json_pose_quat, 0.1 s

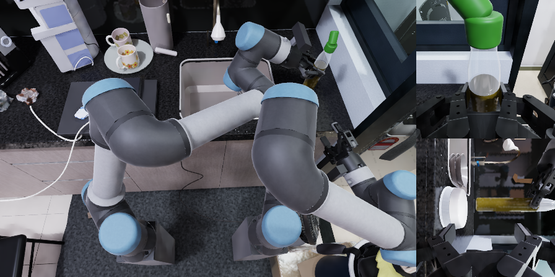R 292 -452 103, 96 27 -2, 2 1 100, 85. L 461 -400 240, 1 -88 -47, -100 -1 0, 38. Camera -112 -9 835, 48 -3 -88, -4 -100 1
{"right": {"position": [0.292, -0.452, 0.103], "rotation": [0.424, 0.432, 0.568, 0.557], "gripper": 0.085}, "left": {"position": [0.461, -0.400, 0.240], "rotation": [0.362, 0.608, -0.604, 0.368], "gripper": 0.038}}

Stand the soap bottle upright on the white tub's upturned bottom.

{"right": {"rotation": [0.424, 0.431, 0.568, 0.558]}, "left": {"position": [0.427, -0.414, 0.227], "rotation": [0.387, 0.564, -0.645, 0.340], "gripper": 0.029}}
